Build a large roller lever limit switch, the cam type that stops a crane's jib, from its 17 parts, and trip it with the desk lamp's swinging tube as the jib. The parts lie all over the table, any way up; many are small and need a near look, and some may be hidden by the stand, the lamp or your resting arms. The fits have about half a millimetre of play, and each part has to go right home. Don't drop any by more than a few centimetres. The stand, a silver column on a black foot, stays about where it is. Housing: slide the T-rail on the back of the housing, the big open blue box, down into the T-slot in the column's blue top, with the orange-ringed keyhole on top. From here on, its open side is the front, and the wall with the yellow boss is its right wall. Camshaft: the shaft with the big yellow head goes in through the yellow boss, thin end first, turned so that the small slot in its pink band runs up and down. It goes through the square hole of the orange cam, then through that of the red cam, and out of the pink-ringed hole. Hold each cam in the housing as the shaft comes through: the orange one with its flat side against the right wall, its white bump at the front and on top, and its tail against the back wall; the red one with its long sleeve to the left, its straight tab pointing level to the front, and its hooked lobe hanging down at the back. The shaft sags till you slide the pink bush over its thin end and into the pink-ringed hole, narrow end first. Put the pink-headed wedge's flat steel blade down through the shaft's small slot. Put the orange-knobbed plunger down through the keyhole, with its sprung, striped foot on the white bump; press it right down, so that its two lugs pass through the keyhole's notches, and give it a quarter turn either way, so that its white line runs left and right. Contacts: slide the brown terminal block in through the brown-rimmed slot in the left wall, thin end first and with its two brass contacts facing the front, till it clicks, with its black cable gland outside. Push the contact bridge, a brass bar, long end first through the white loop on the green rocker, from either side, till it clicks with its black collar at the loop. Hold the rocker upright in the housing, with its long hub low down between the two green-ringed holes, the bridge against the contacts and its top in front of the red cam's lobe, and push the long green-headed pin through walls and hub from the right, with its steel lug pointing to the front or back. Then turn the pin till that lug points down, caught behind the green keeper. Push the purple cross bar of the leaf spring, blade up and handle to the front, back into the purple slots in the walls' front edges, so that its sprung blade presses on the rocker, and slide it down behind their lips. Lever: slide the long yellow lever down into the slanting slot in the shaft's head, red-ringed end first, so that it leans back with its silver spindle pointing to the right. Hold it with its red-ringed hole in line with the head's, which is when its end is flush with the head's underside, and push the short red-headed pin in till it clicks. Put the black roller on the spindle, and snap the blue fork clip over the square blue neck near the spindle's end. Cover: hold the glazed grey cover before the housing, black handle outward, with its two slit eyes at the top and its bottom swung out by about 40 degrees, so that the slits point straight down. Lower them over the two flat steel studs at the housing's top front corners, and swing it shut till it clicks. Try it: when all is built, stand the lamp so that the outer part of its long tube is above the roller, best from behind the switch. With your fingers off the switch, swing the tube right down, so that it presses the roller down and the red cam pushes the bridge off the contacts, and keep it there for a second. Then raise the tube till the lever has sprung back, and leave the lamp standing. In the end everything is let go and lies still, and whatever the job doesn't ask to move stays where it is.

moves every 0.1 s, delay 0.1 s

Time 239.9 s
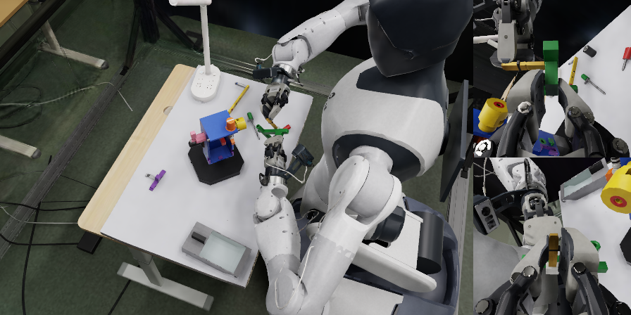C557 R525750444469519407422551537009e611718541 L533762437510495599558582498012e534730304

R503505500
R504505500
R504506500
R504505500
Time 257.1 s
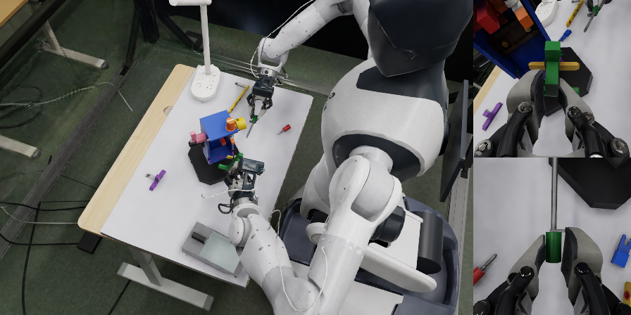C557 R517792475471557424407500536016e595706539 L499771415486521597594535506012e537714295

R506492485493515491490 L480499491499496483490
R505491484493515491490 L483496494500497483490
R505492484492514490490 L488487504502498484490
R505491484492514490490 L492479513504499484490
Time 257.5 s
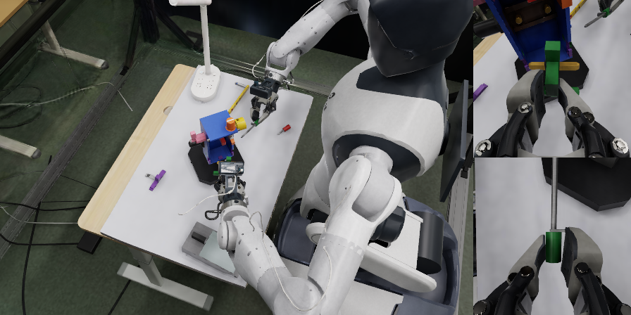C557 R519789469461554425418517555016e600705540 L493770414487525596599509511012e536713296

R505492484493513489490 L496483511504500491490
R505491483493512488490 L498492505
R504491484493512488490e509504502
R505491484492512488490e509505502
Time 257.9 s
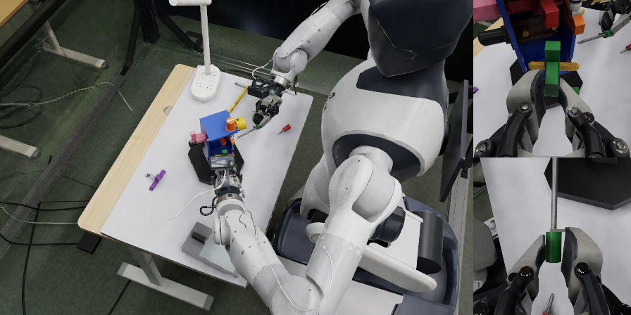C557 R520786464456554428435536567016e603705541 L492766417489523597599500511012e535714296

R505491483491511487490
R505492484491509486490
R504491485492507485490
R503491485492506486490
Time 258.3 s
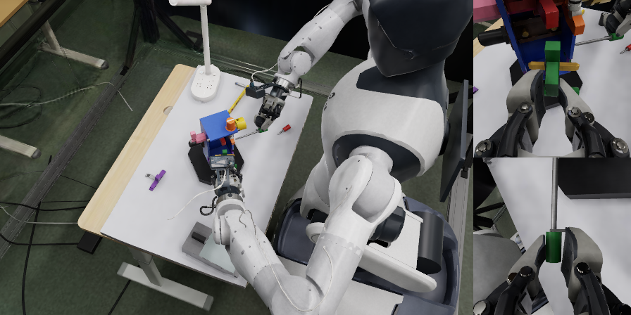C557 R522784459456554428453555569016e604706541 L492766417489523597599500511012e535714296

R501493490495503492490
R502495492496502493490e499503500
R502496492495502491490e498504500
R502495491494502491490
